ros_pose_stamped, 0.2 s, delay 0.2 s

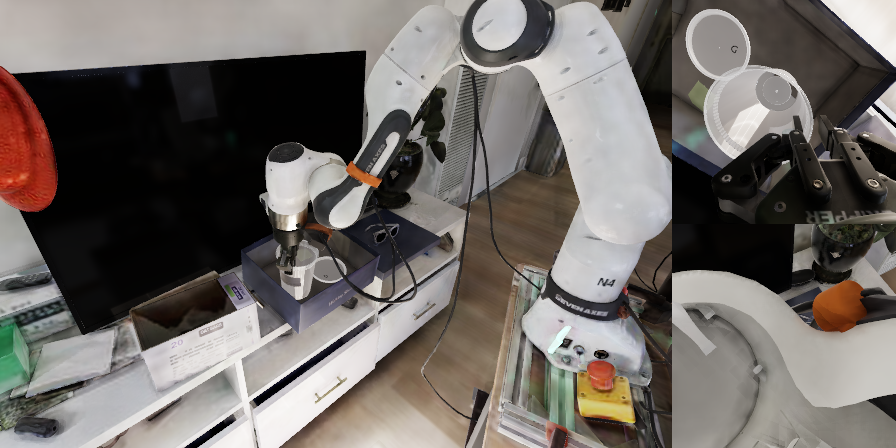R 608 114 150, 13 -14 -98, -33 93 -18, 24. Camera 156 681 736, 41 -74 -53, -86 -50 3
pose: {position: {x: 0.6076, y: 0.1140, z: 0.1498}, orientation: {x: -0.174, y: 0.980, z: -0.080, w: 0.051}}
gripper: {position: 0.0239}

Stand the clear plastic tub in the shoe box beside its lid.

pose: {position: {x: 0.6086, y: 0.1167, z: 0.1581}, orientation: {x: -0.174, y: 0.980, z: -0.083, w: 0.057}}
gripper: {position: 0.0241}
